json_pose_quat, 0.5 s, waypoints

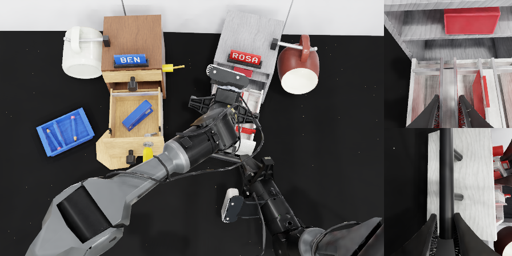R 302 -133 51, 86 30 -40, 46 -13 88, 13. L 434 -98 84, 64 -17 -75, -28 -96 -3, 16. Camera 22 -14 884, 40 -1 -92, -2 -100 0
{"right": {"position": [0.302, -0.133, 0.051], "rotation": [0.252, 0.575, 0.610, 0.484], "gripper": 0.013}, "left": {"position": [0.434, -0.098, 0.084], "rotation": [0.038, 0.925, -0.139, 0.351], "gripper": 0.016}}

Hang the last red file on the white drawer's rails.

{"right": {"position": [0.303, -0.133, 0.051], "gripper": 0.000}, "left": {"rotation": [0.037, 0.925, -0.140, 0.351], "gripper": 0.031}}
